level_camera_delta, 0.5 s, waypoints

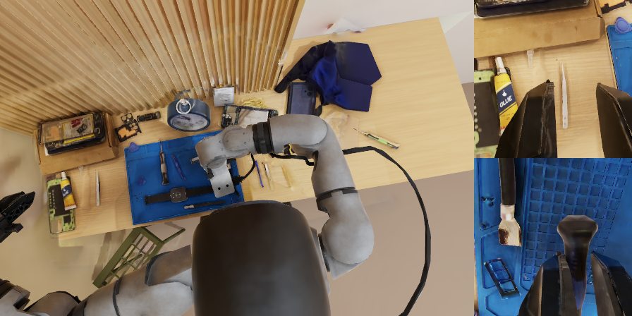R -63 649 86, -8 100 -2, -93 -8 -34, 12. L -436 500 1, 9 74 67, 99 -15 3, 20. Camera 704, 0 99 16, 100 0 0

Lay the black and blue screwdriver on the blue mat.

R444530498498519507488 L500500500500500500499
